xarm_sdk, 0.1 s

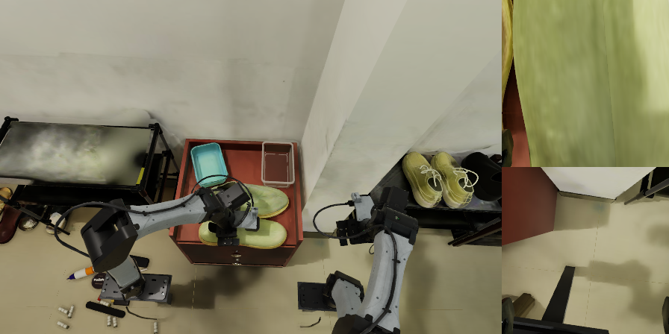R 167 -354 529, 25 4 -97, 17 -99 0, 97. L 187 6 431, 2 -29 -96, -100 -3 -1, 96. Camera -103 -37 1345, 50 0 -86, 5 -100 2
right.set_servo_cartesian([166.5, -354.1, 529.0, 179.9, -14.5, 9.7])
right.set_gripper_position(842)
left.set_servo_cartesian([187.5, 6.2, 430.5, -179.7, -17.1, -88.1])
left.set_gripper_position(830)

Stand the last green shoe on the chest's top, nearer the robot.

right.set_gripper_position(850)
left.set_servo_cartesian([184.2, 13.7, 478.0, -180.6, -15.3, -87.4])
left.set_gripper_position(831)
